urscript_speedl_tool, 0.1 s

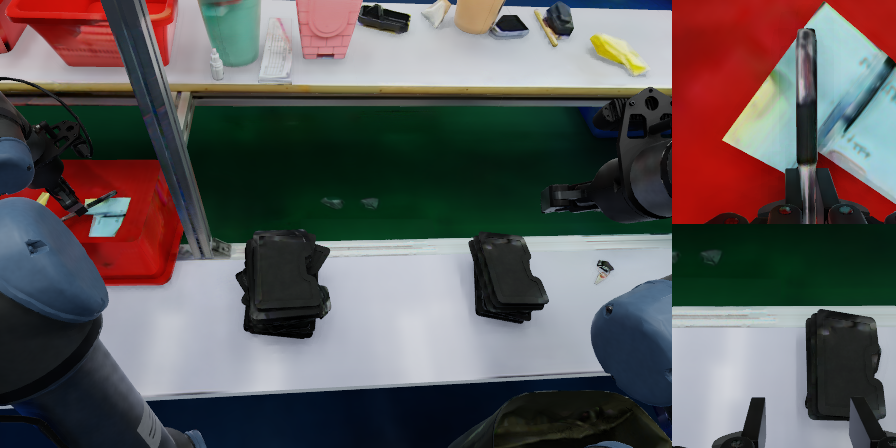R 349 465 389, -2 86 51, 100 -1 7, 42. L -480 749 565, 12 99 8, 68 -2 -73, 9. Camera 904, 5 81 59, 100 -6 0

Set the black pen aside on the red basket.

speedl(in_tool([0.000, 0.000, 0.000, 0.00, 0.00, 0.00]), a=5) # right
rq_move(134) # right
speedl(in_tool([-0.017, -0.016, -0.008, 0.10, 0.05, -0.67]), a=5) # left
rq_move(255) # left
